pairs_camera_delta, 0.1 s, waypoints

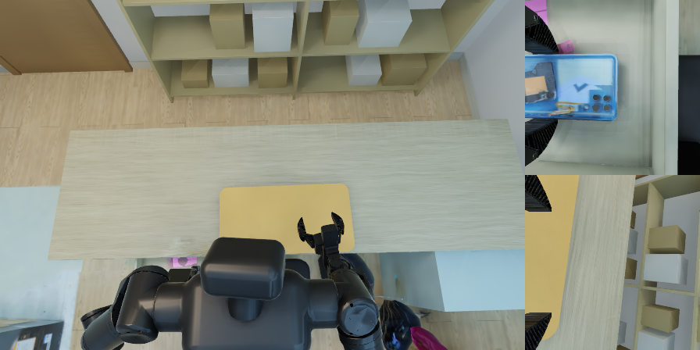R 197 147 1199, -12 -61 78, 98 -18 1, 105. L -281 463 1419, 1 31 95, 2 95 -31, 72. Camera 1406, -1 -31 -95

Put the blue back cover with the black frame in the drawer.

L: position x=+2 y=+3 z=+9 rotation rx=+0.0 ry=+0.1 rz=+0.0 grip=-41
